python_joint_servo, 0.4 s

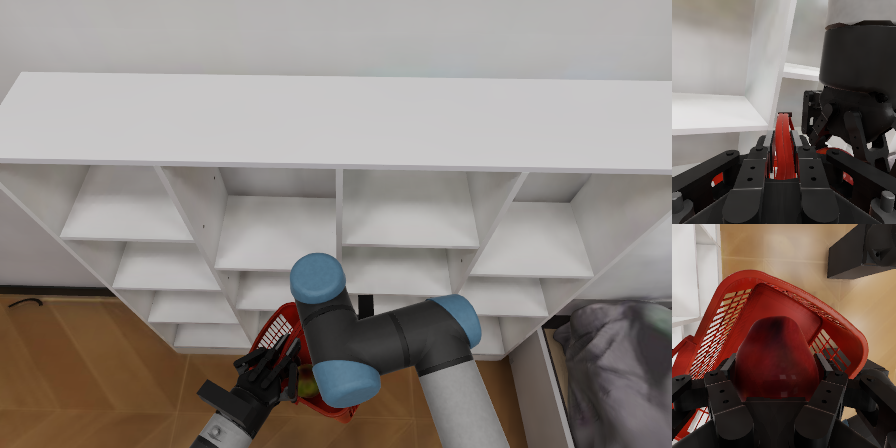R joints -162 -92 84 -74 -92 107, 379 4 154, -11 -8 -99, -99 -1 11, 63. L joints -244 -130 148 -189 -55 -17, 384 85 202, 87 -48 -12, -45 -87 20, 14. Camera 155 -7 971, 54 1 -84, 2 -100 0
right.servo_j([-2.832, -1.612, 1.460, -1.295, -1.609, 1.871])
right.gripper.move(0.063)
left.servo_j([-4.259, -2.276, 2.579, -3.291, -0.959, -0.296])
left.gripper.move(0.014)

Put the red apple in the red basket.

right.servo_j([-2.835, -1.630, 1.540, -1.358, -1.610, 1.868])
right.gripper.move(0.024)
left.gripper.move(0.000)
